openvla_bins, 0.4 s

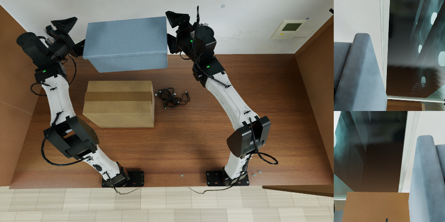R 8 -320 628, -60 -75 28, -3 37 93, 94. L -338 -313 652, 51 -79 34, -3 -40 -91, 94. Camera 902, 0 -37 -93

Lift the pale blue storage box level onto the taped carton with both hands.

128 128 127 128 128 128 255 128 128 128 127 127 128 255
